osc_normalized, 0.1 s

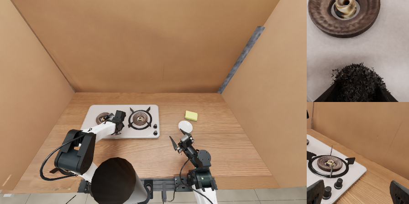R 219 -159 209, 85 52 1, 50 -82 27, 71. L 350 254 66, 45 39 -80, 65 -76 -1, 43. Camera -67 -14 834, 65 -2 -76, -2 -100 1

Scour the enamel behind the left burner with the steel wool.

[0.000, 0.000, 0.000, 0.000, 0.000, 0.000, -0.58, 0.126, 0.130, 0.000, 0.012, 0.001, 0.020, 0.16]
